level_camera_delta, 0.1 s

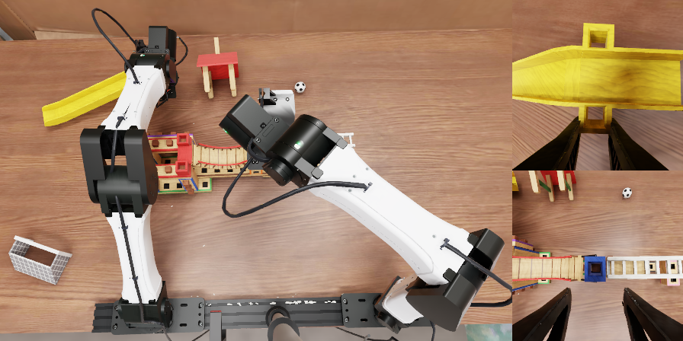R 30 632 280, -1 87 50, 100 0 3, 46. L -287 799 503, -48 82 31, 87 39 30, 26. Camera 872, -1 94 34, 100 1 0

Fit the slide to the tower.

R500500500500500500501 L507478499504501501474
